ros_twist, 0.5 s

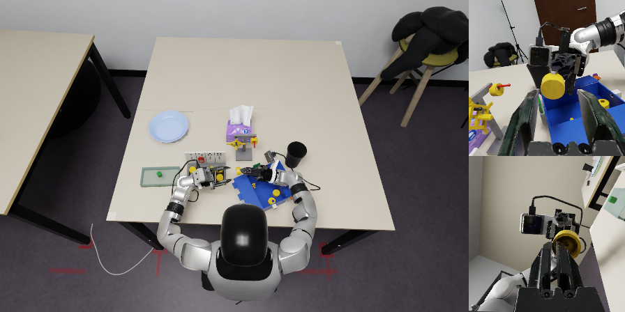R 321 4 176, 6 98 20, 30 17 -94, 3. L 307 54 172, 23 -97 8, -94 -24 -23, 39. Camera -117 40 1077, 48 0 -87, 2 -100 1

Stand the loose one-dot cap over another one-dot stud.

right_twist: {linear: {x: -0.001, y: 0.000, z: 0.001}, angular: {x: 0.00, y: 0.00, z: 0.00}}
right_gripper: {position: 0.000}
left_twist: {linear: {x: 0.014, y: -0.015, z: -0.009}, angular: {x: -0.08, y: -0.02, z: -0.03}}
left_gripper: {position: 0.044}
